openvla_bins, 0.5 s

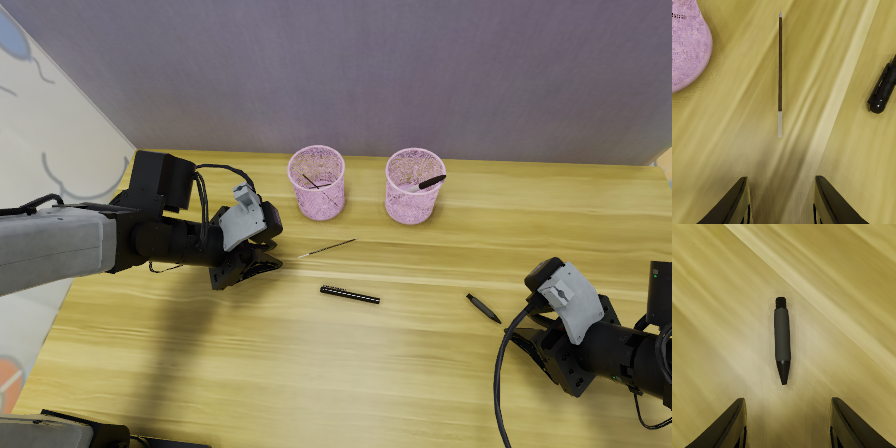R 247 133 489, -38 -1 93, 76 -57 30, 40. L -100 46 570, 70 17 70, 33 79 -52, 32. Camera 550, -6 -50 -86

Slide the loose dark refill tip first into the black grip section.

128 128 128 129 127 128 103 128 129 128 128 127 128 82
